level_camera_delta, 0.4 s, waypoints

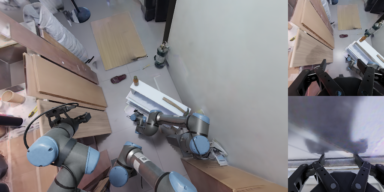R -61 1840 285, 25 90 35, -82 0 58, 87. L -341 662 80, -17 88 44, 95 2 33, 87. Camera 1847, 0 96 28, 100 0 0

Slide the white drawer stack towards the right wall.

R506500508500502499499
